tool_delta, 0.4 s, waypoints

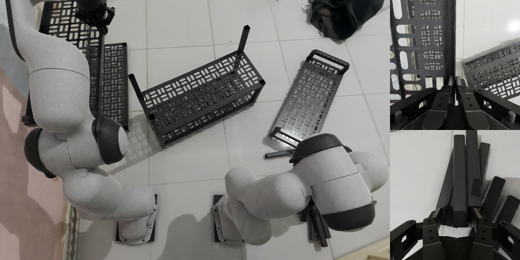R 573 1141 80, 7 86 -50, -99 1 -14, 45. L -313 659 614, 0 100 -1, 100 0 8, 4. Camera 1190, 1 94 35, 100 -1 0

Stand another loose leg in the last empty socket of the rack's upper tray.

R502504501500499499496 L500500500500500500496
